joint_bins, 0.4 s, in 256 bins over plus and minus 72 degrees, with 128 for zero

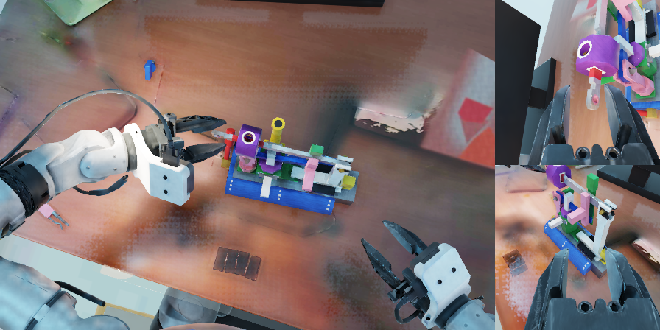R joints -68 -107 116 -32 69 -35 19, 225 -134 185, 55 76 -34, 81 -59 0, 33. L joints -81 85 -111 -5 -35 -34 -6, 306 101 163, 51 -79 -35, -73 -17 -67, 31. Camera 97 3 961, 22 6 -97, 26 -96 0

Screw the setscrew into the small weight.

128 128 128 128 128 128 128 103 133 129 124 121 96 149 141 89
